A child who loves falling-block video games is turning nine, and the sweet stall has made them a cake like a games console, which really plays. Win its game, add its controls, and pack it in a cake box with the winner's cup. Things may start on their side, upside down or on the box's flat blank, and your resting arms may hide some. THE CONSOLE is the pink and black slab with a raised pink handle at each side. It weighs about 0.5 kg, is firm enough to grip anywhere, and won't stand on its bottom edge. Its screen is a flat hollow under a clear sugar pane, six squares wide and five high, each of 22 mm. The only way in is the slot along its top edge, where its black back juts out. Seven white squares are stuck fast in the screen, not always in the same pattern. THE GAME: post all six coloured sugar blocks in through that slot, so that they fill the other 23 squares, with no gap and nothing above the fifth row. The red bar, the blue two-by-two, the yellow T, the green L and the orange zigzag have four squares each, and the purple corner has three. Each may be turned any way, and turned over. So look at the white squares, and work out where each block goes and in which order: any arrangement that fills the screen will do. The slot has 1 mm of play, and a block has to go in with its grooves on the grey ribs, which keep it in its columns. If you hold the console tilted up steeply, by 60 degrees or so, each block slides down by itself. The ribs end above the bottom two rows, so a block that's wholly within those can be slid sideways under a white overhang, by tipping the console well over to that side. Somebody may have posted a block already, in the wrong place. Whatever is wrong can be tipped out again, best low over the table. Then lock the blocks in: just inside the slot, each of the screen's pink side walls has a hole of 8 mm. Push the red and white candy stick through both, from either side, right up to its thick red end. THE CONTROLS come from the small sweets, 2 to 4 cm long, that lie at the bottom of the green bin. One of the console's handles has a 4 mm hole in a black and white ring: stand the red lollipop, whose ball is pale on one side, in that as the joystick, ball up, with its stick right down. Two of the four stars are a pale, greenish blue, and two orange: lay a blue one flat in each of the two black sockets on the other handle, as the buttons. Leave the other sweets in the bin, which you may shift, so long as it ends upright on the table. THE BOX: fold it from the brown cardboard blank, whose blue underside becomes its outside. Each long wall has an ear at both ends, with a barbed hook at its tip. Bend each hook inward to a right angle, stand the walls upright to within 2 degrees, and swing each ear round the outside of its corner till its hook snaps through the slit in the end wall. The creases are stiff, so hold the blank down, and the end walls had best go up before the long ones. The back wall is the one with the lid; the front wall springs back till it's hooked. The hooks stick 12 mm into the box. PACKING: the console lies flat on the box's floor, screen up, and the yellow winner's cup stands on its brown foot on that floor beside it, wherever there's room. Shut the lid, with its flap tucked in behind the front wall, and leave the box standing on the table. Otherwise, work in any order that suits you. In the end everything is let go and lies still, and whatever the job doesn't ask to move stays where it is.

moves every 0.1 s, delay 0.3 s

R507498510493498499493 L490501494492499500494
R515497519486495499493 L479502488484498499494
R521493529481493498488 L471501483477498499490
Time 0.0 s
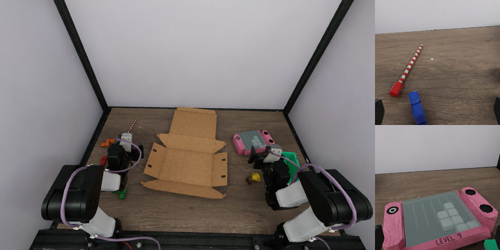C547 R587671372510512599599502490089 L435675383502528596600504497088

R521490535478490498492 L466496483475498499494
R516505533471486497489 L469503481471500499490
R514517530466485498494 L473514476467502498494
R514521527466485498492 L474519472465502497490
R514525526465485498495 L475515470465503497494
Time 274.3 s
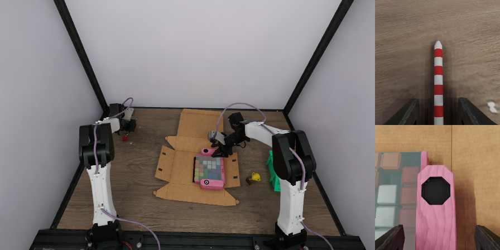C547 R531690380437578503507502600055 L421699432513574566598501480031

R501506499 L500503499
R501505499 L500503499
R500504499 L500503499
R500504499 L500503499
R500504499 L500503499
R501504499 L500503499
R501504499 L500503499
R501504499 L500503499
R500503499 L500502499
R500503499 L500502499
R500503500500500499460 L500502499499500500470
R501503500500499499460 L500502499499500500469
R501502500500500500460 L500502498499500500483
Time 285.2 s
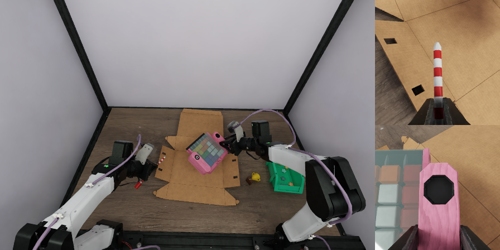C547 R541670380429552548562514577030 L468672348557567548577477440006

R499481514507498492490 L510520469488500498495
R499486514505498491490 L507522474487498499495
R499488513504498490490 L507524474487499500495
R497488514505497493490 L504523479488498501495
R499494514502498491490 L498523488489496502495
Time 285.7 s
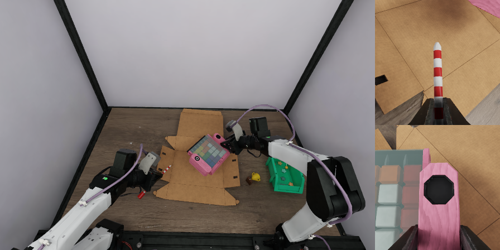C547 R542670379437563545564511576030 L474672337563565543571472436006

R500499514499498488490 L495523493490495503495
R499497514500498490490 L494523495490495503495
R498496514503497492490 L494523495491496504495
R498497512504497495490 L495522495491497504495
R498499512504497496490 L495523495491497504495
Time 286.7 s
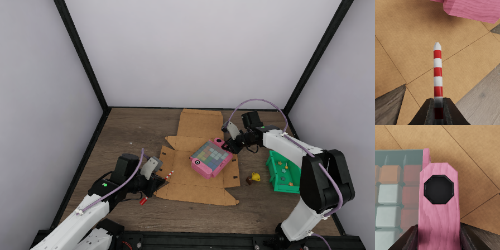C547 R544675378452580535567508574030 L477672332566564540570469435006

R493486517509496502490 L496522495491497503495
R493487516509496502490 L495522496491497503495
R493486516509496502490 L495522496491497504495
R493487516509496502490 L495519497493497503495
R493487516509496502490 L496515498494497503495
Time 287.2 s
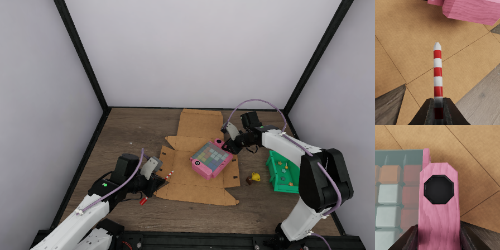C547 R545676378453581535567507574030 L477672331565564539570468436006

R493487516509496502490 L496513498495498502495
R493487516509496502490 L497513498495498502495
R493487516509496502490 L497513498495498502495
R493487516508496502490 L497513497495498502495
R494488515507497502490 L497513498495498502495
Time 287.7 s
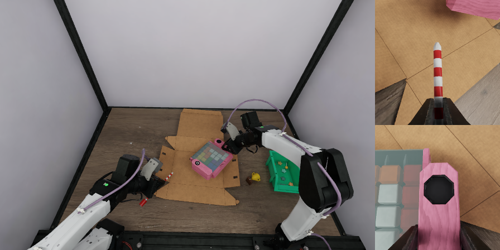C547 R545676378453581535567507574030 L476674331564566538571467437006

R495491510505498502490 L497512498495498502495
R496495505503498502490 L497512498495498502495
R497497502 L497512498495498502495
R497497502 L497512498495498502495
R497497502 L497512498495498502495
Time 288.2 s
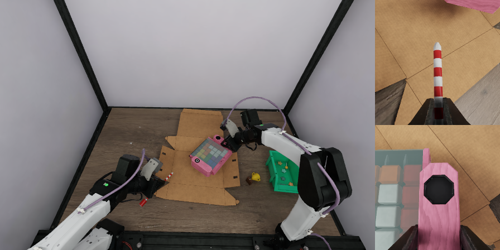C547 R544674382452579538565503576030 L476674331564566538571467437006

R497497502 L497512498496498502495
R497497502 L497509498497499502495
R497497502 L498505499
R497497502
R497497502
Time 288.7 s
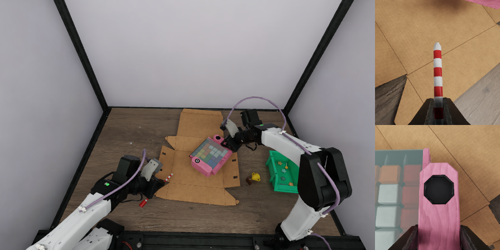C547 R544674382452579538565502576030 L476677331563568537572466439006

R497497502 L508502509
R497497502 L515503518
R497497502 L524502530500500499495
R497498501 L527496538502499498495
R498498500 L527484542507499496495
R498498500 L526475542511499494495
R498499500 L524475538511499494495
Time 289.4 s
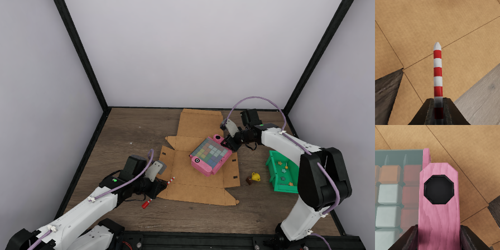C547 R543674382452579539565502576030 L479684331560574529573464442006

R498499500 L520479532509499495495
L517481527508499496495
L515481524508499496495
L514481523508500496495
L514481522507500497495
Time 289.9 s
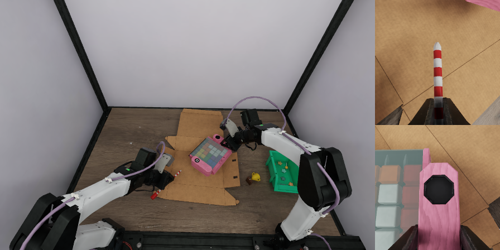C547 R543673382452578539565502576030 L485684340561573531573464442006

L514481522507500497495
L514481521507500497495
L513482519506500497495
L510484517506500497495
L509483515506500497495
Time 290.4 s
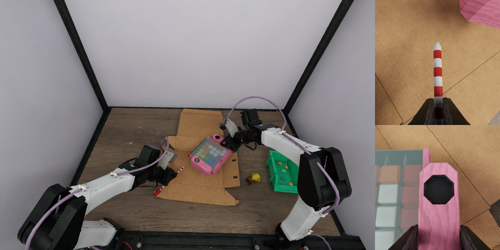C547 R543673382451578539564503577030 L488683344561573532573464441006

L507484513506500497495
L507483513506500497495
L507483513506500496495
L507483513506500496495
L507484513506500497495
L507484512506500497495
L507484512506500497495
L507484512506500497495
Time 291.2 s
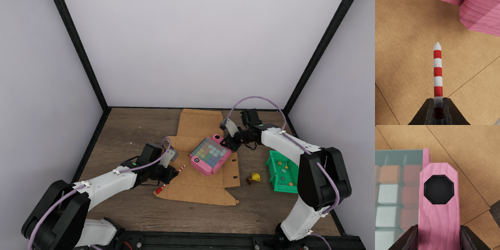C547 R543673382451578539564503577030 L489683345561573532573465441006

L507484512506500497495
L507484512506500497495
L507484512506500497495
L507484512506500497495
L506485511505500497495
L504489508504500498495
L502495504
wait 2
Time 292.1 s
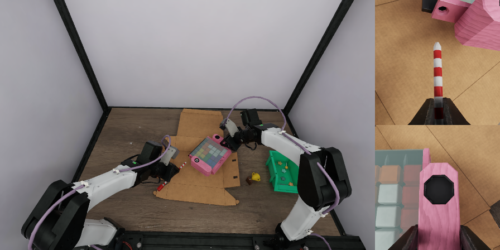C547 R543673382451578539564503577030 L491680348563570535572466440006

hold
L503497503500499501495
L506495505500498502495
L508495507500498502495
L506498506499498502495
L502503504497498502495
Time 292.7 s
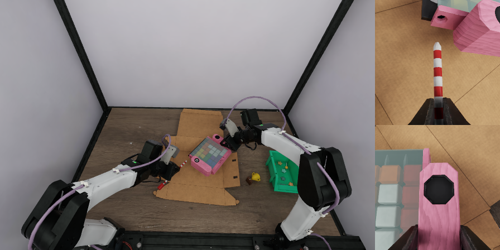C547 R543673382451578539564503577030 L491679349563569536572466439006

L499505502497498502495
L499504500497499501495
L498503498
L498503497
L498503497
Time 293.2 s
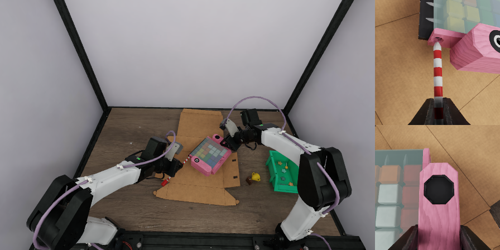C547 R543673382451578539564503577030 L494677352562569538573467440006

L498503497
L498503497
L498503497
L498503497
L498503498
L499502498
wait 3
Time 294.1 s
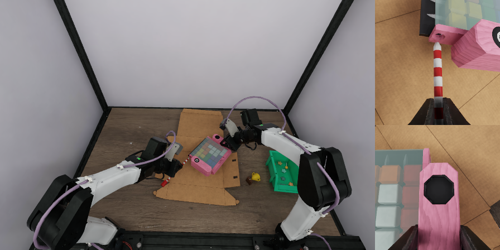C547 R543673382451578539564503577030 L494678351561570537574467441006

R497500498
R494500497500499500490
R491500496500498500490
R489500494500497500490
R488500494500497500490
R489500494
R492500496
R492500496500498500490
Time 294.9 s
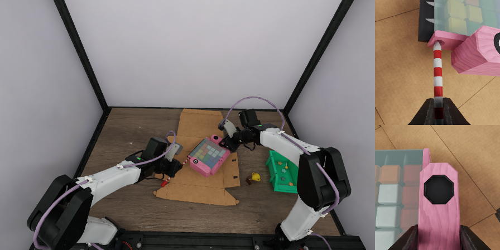C547 R540673381450578538562503578030 L494678351561570536574467441006

R492500496
R494500496500498500490
R492499495
R491499495500498500490
R491499495
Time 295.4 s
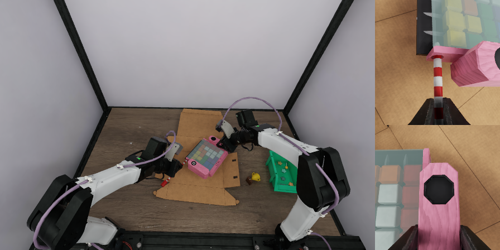C547 R538673380449578536560503580030 L494678351561570537574467441006

R493499496
R496499498
R498499499
hold
hold
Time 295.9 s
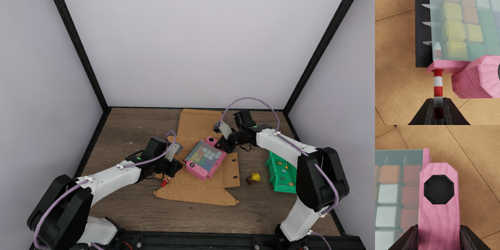C547 R535673379448578535558502581030 L494678351561571537574467441006

hold
L501500500500500500517
L501500499500500500517
L500500500500500500515
L499500501
R502499501 L499500501
R502499501 L499500501
R502500501 L491502493504496498507
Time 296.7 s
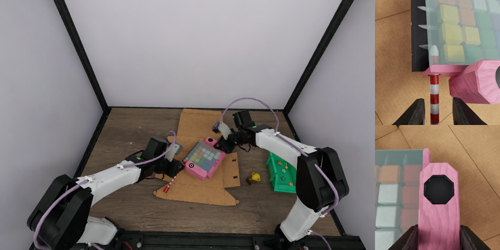C547 R534673378448578534558503582030 L494678351562570536573466441022

R502499501 L485504484507492495507
R502499501 L477509475509492493508
R502500501 L473508473511492493500
R502500501 L475505479513493493505
R502500501 L477506483512494494500
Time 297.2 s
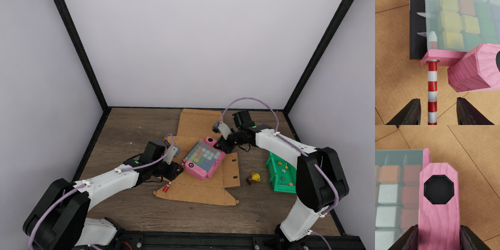C547 R534673378447578535558503581030 L492680347562569537573465442029

R502500501 L481505489510495495500
R502500501 L483505493509495496500
R502500500 L485505494507496497500
L487506492506496497500
L488505493505497498500
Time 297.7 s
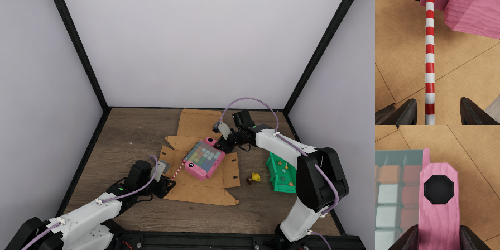C547 R534673378447578535558503581030 L484683336567559545572465440034

L489505494505497498500
L490506496504497499500
L491510496504497499500
L492511497504497498500
L493512498505497498500
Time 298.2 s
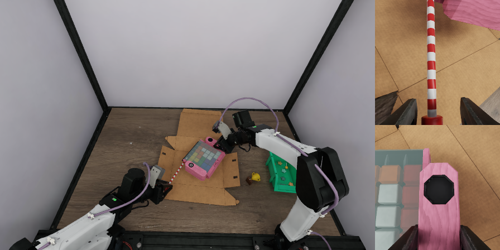C547 R534673379447578535558503581030 L481684332568554549571465439034

L494508501505497498500
L496502504505497498500
L496499505504497498500
L496500505503497499500
L495502503502497500500
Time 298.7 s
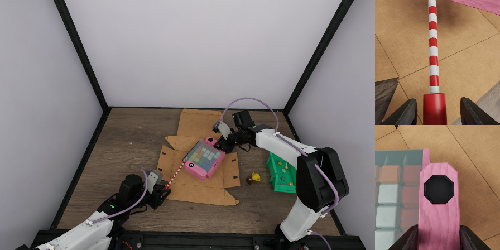C547 R534673379448578535558503581030 L480687330569552550571465438034

L495504503501497500500
L495504503501497500500
L495504503501497500500
L495503503502496500500
L495503503502496500500
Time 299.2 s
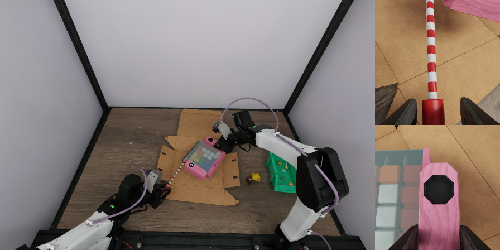C547 R534673379448578535558503581030 L480686330570550551570466437034

L495504503502496500500
L495505502501496501500
L494505502501496501500
L494505502501496501500
L494506503501496501500
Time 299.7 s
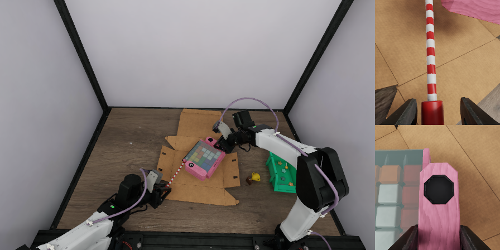C547 R534673379448578535559503581030 L480686330571549551570465437034

L494506502501496501500
L494506502500496501500
L494506502501497501500
L494506502501497501500
L494506502501497501500
L494506502501497501500
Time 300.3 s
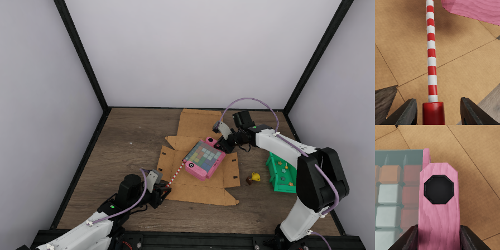C547 R534673378448578535559503581030 L480686330571549551570465437034

L495506502501496501500
L494506502501496501500
L494505502501496501500
L494506503501496501500
L494506502501497501500
L494506502501497501500
L494505502501497501500
L495506502501496501500
L494506502501496501500
L494506502501496501500
L494506503501496501500
L494506502501497502500
L494506502501497501500
L494505502501496501500
L494506502501496501500
L494506502500496501500
L494506502501497502500
L494506502501497502500
L494506502501496501500
L494505499500496502500
L494505496499496502500
L493505495498495502500
L493508497497495503500
L492512499497495504500
L492512501497495504500
L493510502498495503500
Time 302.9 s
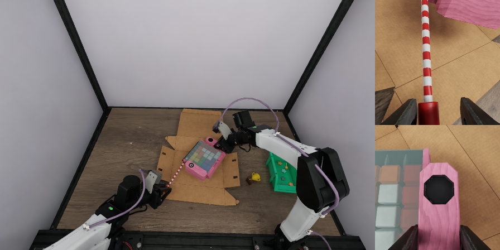C547 R534673378448578535558503581030 L481684329571547552569465436034

L493508502499495503500
L494508502499495503500
L494508502499496503500
L493507503499496502500
L493506503500496502500
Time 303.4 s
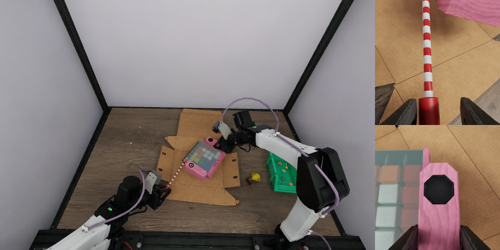C547 R534673378448578535558503581030 L480684329571548552570465437034

L494506503500496502500
L494506503500496502500
L494506503500496502500
L494506503500496502500
L494506503499496502500
L494506502499496502500
L495506501499497502500
L495506501499497501500
L496506501
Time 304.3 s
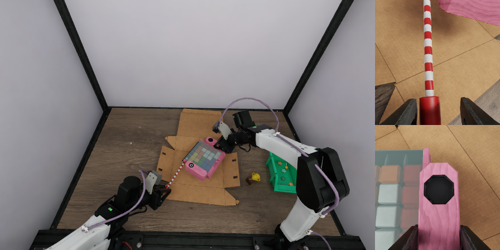C547 R534673378448578535558503581030 L480685329570549552570466438034

L496505500
L496505500
L496505500
L496506500
L496506500
L497506500
L497505500
L497504500
L498506500501498500500
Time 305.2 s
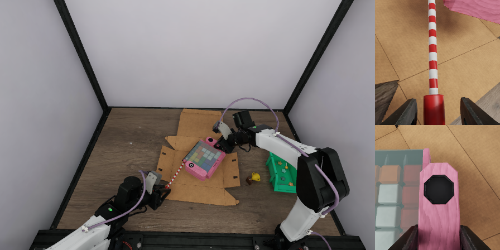C547 R534673378448578535558503581030 L479685329569549553572466439034

L499509499502496499500
L499509500502497499500
L500502502503497498500
L500495506504497498500
L500494505504498498500
L500495504503498498500
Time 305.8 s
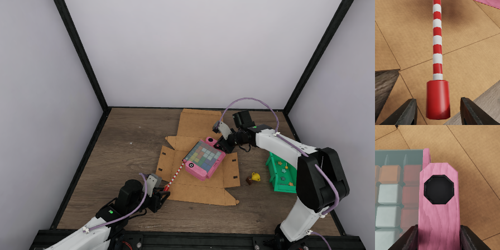C547 R534673378448578535558503581030 L479689328568551553573465441034

L500496503503499498500
L500496503503499499500
L500497503503499499500
L500497503503499499500
L500497503503499499500
L500496503503499499500
L500496502503499499500
L500496503503499499500
L500497502
L500499502
L500497502
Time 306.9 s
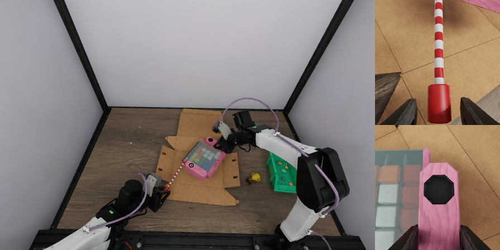C547 R534673378448578535558503581030 L479689329567550555573466441034

L500498502
L500497502
L500498502
L500498502
L500498502
L500497502
L501497502
L501497502
L500497502
L500496502503500498466
L500496502502500498466
L501498501502500499480
L501498502502500499484
L501497502502500499484
L500497502503500499484
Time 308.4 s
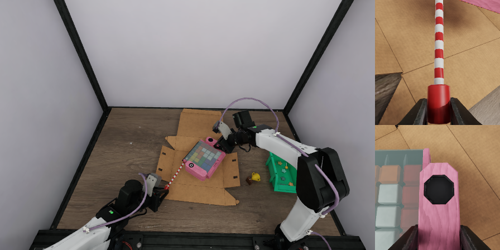C547 R534673378448578535558503581030 L479689329567550555574466442017

L500489503497500503490
L499482504492500507490
L499475505486501511490
L499472505483501513490
L505478512487502511490
L511484518491502508490
L516492524496502505490
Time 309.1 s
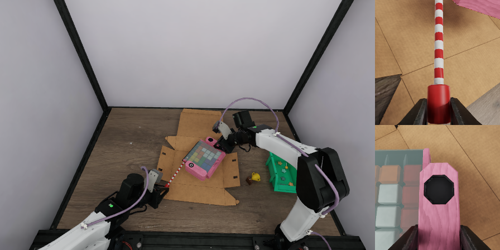C547 R534673379448578535559502581030 L479684329564559550576465445017

L518494527499502503490
L513497520
R498499498 L512496520
R498499499 L512496519
R498499499 L513495521
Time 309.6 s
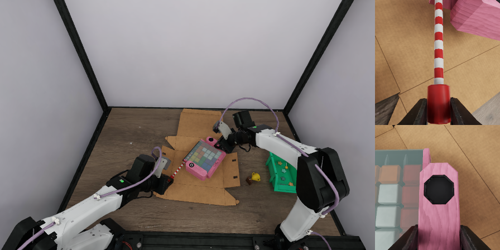C547 R535673379449578536559501581030 L484680337559570541578465448017

R497498499 L510495517
R497498499 L508495515
R497498499 L507495513
R497498500 L508494514
R497498500 L508494514
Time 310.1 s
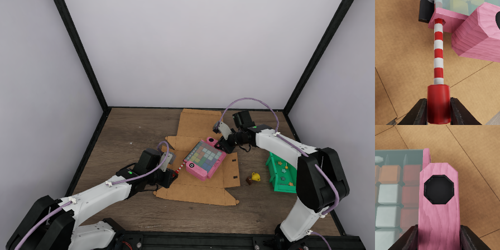C547 R535674379450579536559501581030 L488681342559570540577465447017

R497498500 L507495514
R497498500 L507494514
R496498500 L506494513
R496498500 L504495510
R496498500 L503495508
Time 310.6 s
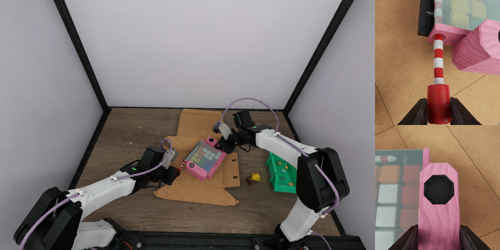C547 R535674379450579536559501581030 L490681345559570540577465447017

R497498500 L502495506
R497498500 L502495506
R497498500 L502494506
R497498500 L502494506
R497498500 L502495506
R497498500 L502494506
R496498500 L502495506
R497498500 L502495506
R497498500 L501495506
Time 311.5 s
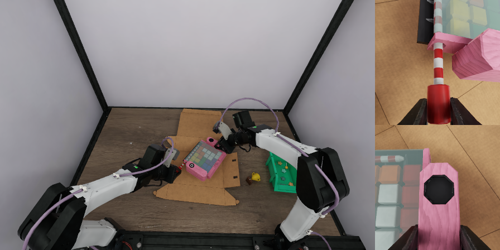C547 R535674378449579535559502581030 L491681347559570540577465447017

R498498501 L501495506
R498498501 L501495506
R498498501 L502495506
R498498500 L502495506
R498498501 L501495506
R498498501 L501495506
R498498501 L501495506
R498498500 L502495506
R498498501 L501495506
R498498501 L501495506
R498498501 L501495506
R498498501 L502495506
R498498501 L502495506
R498498501 L501496505
L500496505
L500497504
L503495508
L506495512
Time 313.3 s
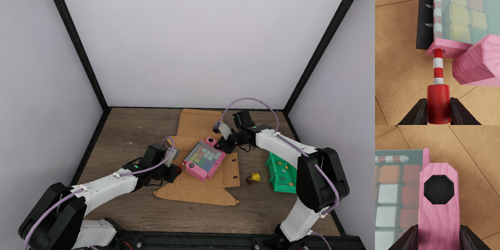C547 R535673378448578535558503581030 L492680347559570540577465447017

L505495512
L506495512
L505496511
L506496512
L506496513
L506496512
L506496512
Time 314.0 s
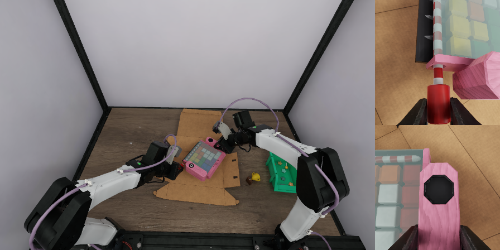C547 R534673378448578535558503581030 L494680350559570540577465447017

L505496510
L504496509
L503496507
L502496507
L502496507
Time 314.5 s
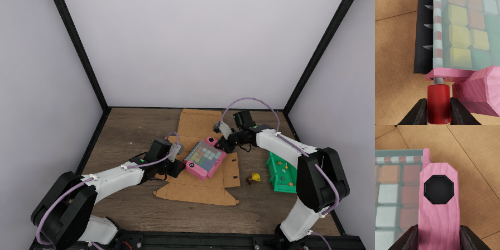C547 R535673379448578535559503581030 L496680352559570540577466446016

L502496507
L502496506
L502496506
L502496507
L502496507
L502496507
L502496506
L502496506
L501496506
L501496506
L502495508501498499509
L503494509
L503494512
L503493513501498499500
R501501499 L502493511
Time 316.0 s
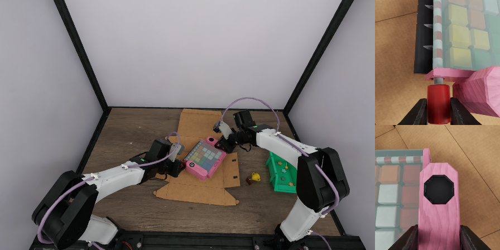C547 R535673379449578535559502581030 L496680353559571540577467446017

L502492509
R500501498 L501491508502498498500
R500501498 L502491508502498498500
R500501498 L502491508502498498500
R500501498 L502491507502499498500
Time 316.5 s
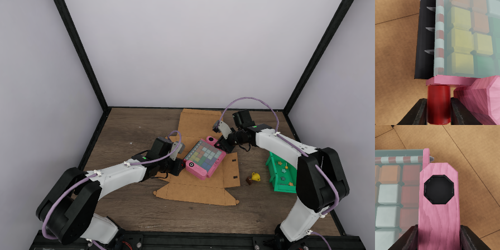C547 R535673379449578537559501581030 L496680354557572540578467447017

R500501498 L502491507502499497500
R500501498 L502491507502499497500
R500501498 L502491507502499498500
R500501498 L501491508502498498500
R500501498 L501492508502498498500
R500501498 L502491508502498498500
R500501498 L502492507502499498500
R500501498 L502492507502499497500
R499502497 L502492507502499498500
R499502497 L501493507502499498500
R499502497 L501493507502498498500
R499502497 L501493507502498498500
R499502497 L501493507502498498500
R499502497 L501493506502499498500
R499502497 L501493506502499498500
R499502497 L501493506502499498500
R499502497 L501493507502499498500
R499502497 L501493506502499498500
R499502497 L501493506502499498500
R499502497 L501493506502498498500
R499502497 L501493507502498498500
R499501497 L501493507502498498500
R499501497 L501493506502499498500
R499501497 L501493506502499498500
R501501499 L500496505501499499514
R504501500 L498499503501499500506
